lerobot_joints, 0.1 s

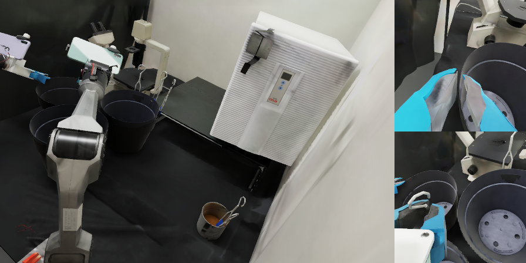R joints 38 94 -93 9 38 138, 419 68 263, 63 54 -56, 56 -82 -15, 5. L joints 14 69 -51 -27 16 158, 452 322 176, 88 -1 -48, 9 -98 19, 1. Camera -262 -538 775, 81 21 -55, 42 -86 28
{"right_j1.pos": 38.2, "right_j2.pos": 93.8, "right_j3.pos": -92.7, "right_j4.pos": 9.0, "right_j5.pos": 38.0, "right_j6.pos": 137.5, "right_grip.pos": 4, "left_j1.pos": 14.0, "left_j2.pos": 69.3, "left_j3.pos": -50.9, "left_j4.pos": -27.1, "left_j5.pos": 15.8, "left_j6.pos": 158.0, "left_grip.pos": 1}

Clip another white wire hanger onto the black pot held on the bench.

{"right_j1.pos": 38.2, "right_j2.pos": 95.4, "right_j3.pos": -91.3, "right_j4.pos": 9.7, "right_j5.pos": 39.1, "right_j6.pos": 136.2, "right_grip.pos": 0, "left_j1.pos": 14.0, "left_j2.pos": 69.3, "left_j3.pos": -50.9, "left_j4.pos": -27.1, "left_j5.pos": 15.8, "left_j6.pos": 158.0, "left_grip.pos": 0}
